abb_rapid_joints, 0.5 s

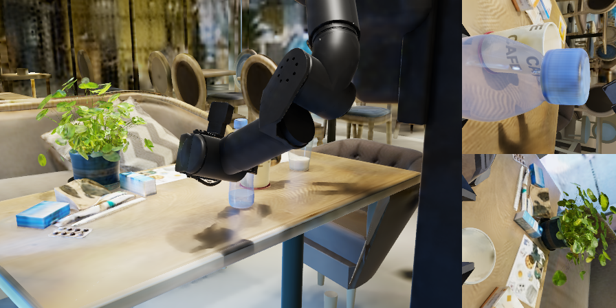R joints 29 -23 29 -151 -21 48 -7, 256 21 235, 63 63 -46, 58 -77 -25, 57. L joints 29 31 5 -94 10 -22 -68, 234 202 98, 24 -91 -35, -97 -26 0, 63. Camera -578 1040 402, 70 -68 -23, -70 -71 0
T_ROB_R: MoveAbsJ [29.5,-22.9,29.0,-151.2,-20.8,48.4,-7.5], vmax, fine, tool0;
T_ROB_R: g_MoveTo 57.3;
T_ROB_L: MoveAbsJ [29.4,30.9,4.7,-93.8,10.3,-22.1,-67.8], vmax, fine, tool0;
T_ROB_L: g_MoveTo 63.3;

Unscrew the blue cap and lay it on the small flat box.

T_ROB_R: MoveAbsJ [21.4,0.2,20.3,-153.9,-50.4,82.0,-32.6], vmax, fine, tool0;
T_ROB_R: g_MoveTo 58.3;
T_ROB_L: MoveAbsJ [31.0,31.9,5.7,-98.2,8.5,-19.2,-66.0], vmax, fine, tool0;
T_ROB_L: g_MoveTo 21.9;
